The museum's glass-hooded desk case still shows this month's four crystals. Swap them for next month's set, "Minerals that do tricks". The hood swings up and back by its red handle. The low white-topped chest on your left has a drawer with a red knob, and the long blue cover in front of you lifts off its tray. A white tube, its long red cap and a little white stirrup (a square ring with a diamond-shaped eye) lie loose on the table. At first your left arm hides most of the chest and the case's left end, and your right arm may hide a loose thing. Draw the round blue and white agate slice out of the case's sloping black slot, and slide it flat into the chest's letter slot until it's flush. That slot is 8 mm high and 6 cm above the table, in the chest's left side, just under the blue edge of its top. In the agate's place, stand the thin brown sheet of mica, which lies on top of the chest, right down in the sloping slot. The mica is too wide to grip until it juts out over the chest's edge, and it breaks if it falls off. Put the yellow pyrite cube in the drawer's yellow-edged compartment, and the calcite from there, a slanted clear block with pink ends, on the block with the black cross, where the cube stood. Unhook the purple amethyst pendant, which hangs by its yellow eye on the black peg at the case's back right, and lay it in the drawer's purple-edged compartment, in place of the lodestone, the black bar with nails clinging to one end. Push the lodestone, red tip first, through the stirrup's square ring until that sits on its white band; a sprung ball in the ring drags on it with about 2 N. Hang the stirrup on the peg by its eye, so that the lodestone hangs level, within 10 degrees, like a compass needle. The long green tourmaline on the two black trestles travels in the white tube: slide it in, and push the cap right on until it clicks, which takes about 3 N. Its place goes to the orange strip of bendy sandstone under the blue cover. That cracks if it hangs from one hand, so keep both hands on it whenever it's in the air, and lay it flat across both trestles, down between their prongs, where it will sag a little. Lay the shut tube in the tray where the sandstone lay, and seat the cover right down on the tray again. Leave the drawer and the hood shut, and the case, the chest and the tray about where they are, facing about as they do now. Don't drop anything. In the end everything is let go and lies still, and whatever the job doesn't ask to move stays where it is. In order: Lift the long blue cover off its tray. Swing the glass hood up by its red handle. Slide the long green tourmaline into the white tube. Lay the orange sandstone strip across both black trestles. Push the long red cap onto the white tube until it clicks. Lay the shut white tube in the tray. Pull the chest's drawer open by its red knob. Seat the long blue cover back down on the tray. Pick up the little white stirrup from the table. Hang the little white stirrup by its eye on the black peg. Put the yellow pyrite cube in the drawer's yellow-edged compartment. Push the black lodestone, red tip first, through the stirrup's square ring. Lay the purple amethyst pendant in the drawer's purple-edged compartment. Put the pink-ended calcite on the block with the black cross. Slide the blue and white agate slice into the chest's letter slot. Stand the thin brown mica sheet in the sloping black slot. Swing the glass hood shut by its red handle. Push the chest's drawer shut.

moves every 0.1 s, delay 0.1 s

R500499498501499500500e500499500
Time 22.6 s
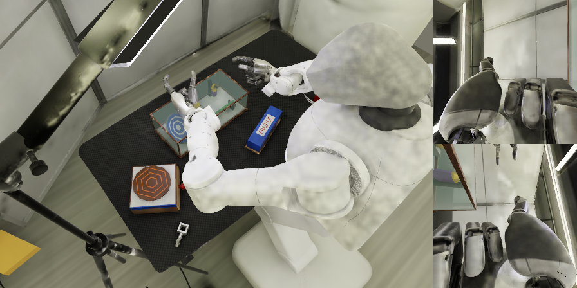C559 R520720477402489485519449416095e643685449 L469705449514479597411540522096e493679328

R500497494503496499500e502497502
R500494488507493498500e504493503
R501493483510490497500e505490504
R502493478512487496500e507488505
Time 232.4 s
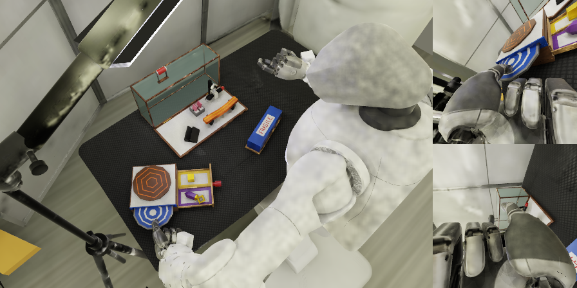C559 R545702468430510571560563550034e664715409 L447744325466501594505600500003e504648268

L500500505
L500500505
L500500504
L500500503
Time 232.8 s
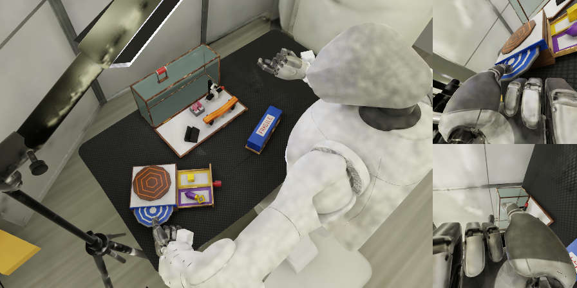C559 R545702468430510571560563550034e664715409 L447744326466501594505600500003e503648268

L499500503
L499499504
L500499504
L500500504
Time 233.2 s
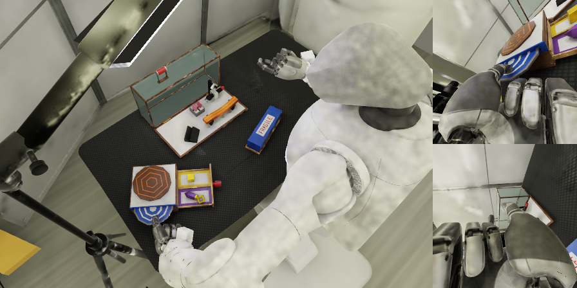C559 R545702468430510571560563550034e664715409 L447744328466501594505600501003e503648268

L499500504
L499500504
L500500503
L500500503
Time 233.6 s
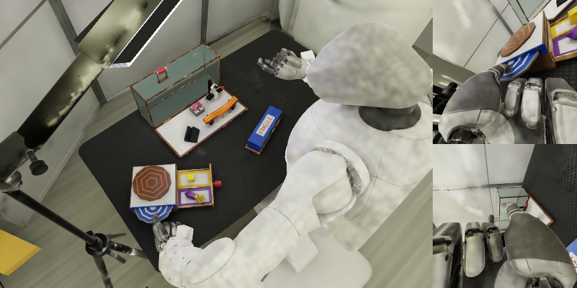C559 R545702468430510571560563550034e664715409 L447744329466501594505600500003e503649268

hold
hold
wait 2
L500500500500500499526
L500500500500500499526
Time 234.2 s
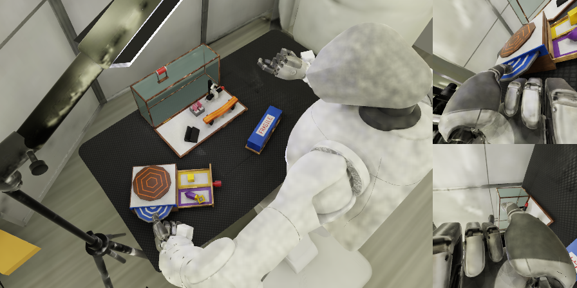C559 R545702468430510571560563550034e664715409 L447744330466501594505600501010e503649268

L500500500500500500515
hold
hold
hold
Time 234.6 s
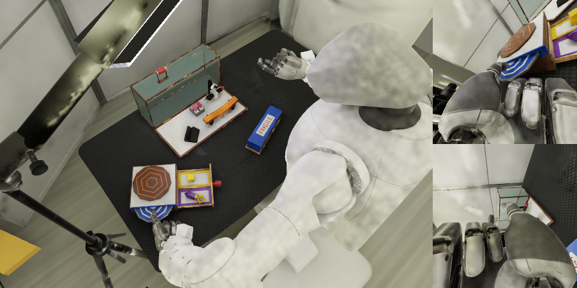C559 R545702468430510571560563550034e664715409 L447744330466501594505600501024e503648268

hold
L501500494497500500500
L502499488495500500500
L502498486495501501500
L503498486494501501500
L503499487494500500500
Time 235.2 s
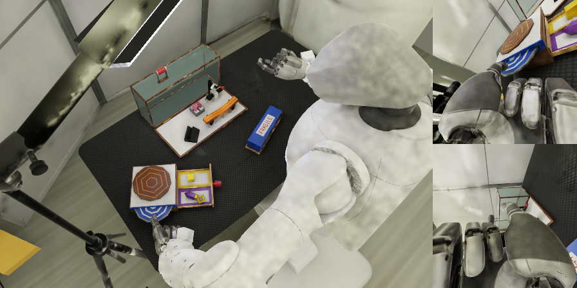C559 R545702468430510571560563550034e664715409 L448744325467508594505600494024e505646266

L502499489496500500500
L498492494492500498500
L494485497486500496500
L493489503490500497500
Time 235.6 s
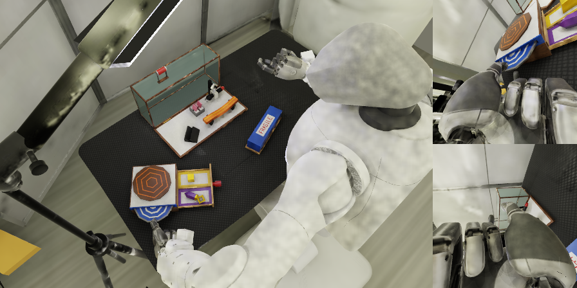C559 R545702468430510571560563550034e664715409 L447741322468523592508597478024e508642263

L496497509496499499500
L499500512
L499500512499500499500
L499500511498500499500
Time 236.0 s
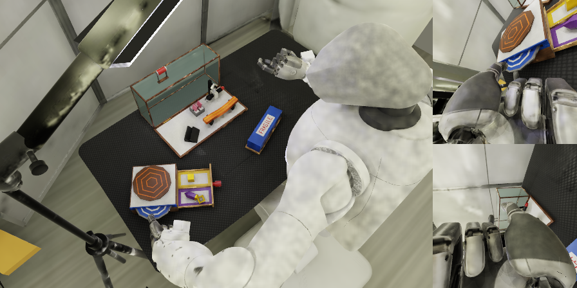C559 R545702468430510571560563550034e664715409 L446740325468527591509596475024e509641263

L499500509
L499500507499500500500
L499500506
L499500507499501499500
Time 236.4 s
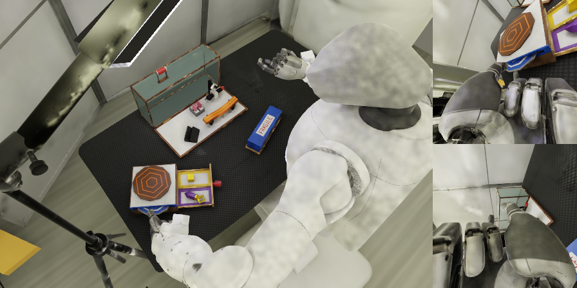C559 R545702468430510571560563550034e664715409 L446740329468529590510596473024e509642263

L500500507
L499499506499500500500
L499500505
L500500505
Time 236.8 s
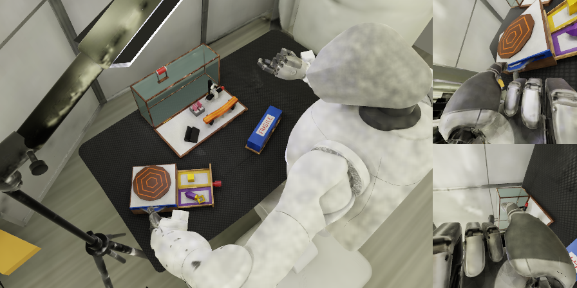C559 R545702468430510571560563550034e664715409 L446741331468531590511595471024e508643264

L500500504499500499500
L499500504
L499499505
L500499504
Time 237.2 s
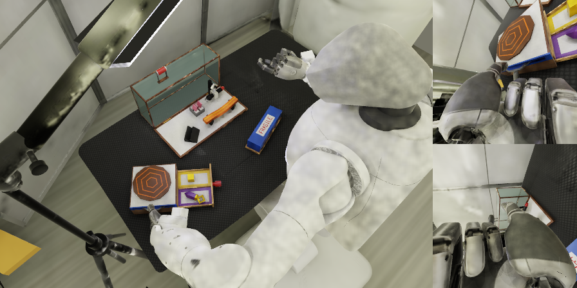C559 R545702468430510571560563550034e664715409 L445741333469532589511595470024e507643264

L500500504499500500500
L499500504
L499500504
L500500504
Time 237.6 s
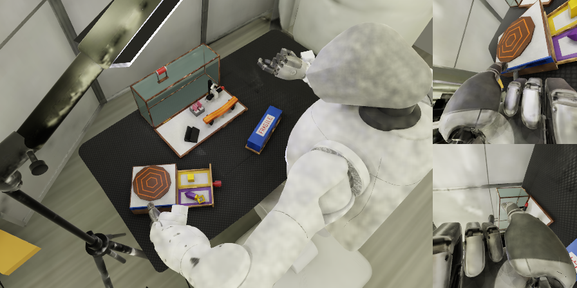C559 R545702468430510571560563550034e664715409 L445741334468533589511594469025e507643265

L500500504499500500500
L499500505
L500500503
hold
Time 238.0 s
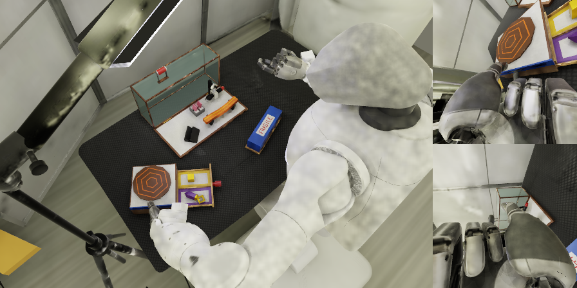C559 R545702468430510571560563550034e664715409 L445741336468534589512594468025e507644265

hold
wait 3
L499500498495504504540
L498500495491507508540
L498500493490508510533
